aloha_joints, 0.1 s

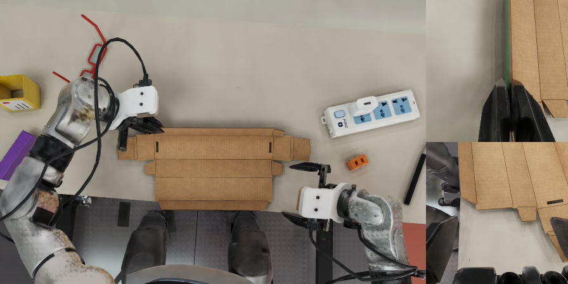R joints -2 -58 4 -11 13 -5 70, 216 -147 47, 15 72 -67, 97 2 24, 82. L joints -51 54 -44 23 -26 22 -76, 298 115 44, -5 -68 -73, -97 -13 18, 2. Camera 132 -12 852, 19 3 -98, 14 -99 0
[-0.894, 0.947, -0.763, 0.399, -0.451, 0.386, -1.326, 0.03, -0.040, -1.007, 0.076, -0.186, 0.230, -0.091, 1.228, 1.00]

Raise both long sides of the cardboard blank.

[-0.848, 0.974, -0.768, 0.330, -0.437, 0.317, -1.313, 0.00, -0.040, -1.007, 0.076, -0.186, 0.230, -0.092, 1.228, 1.00]
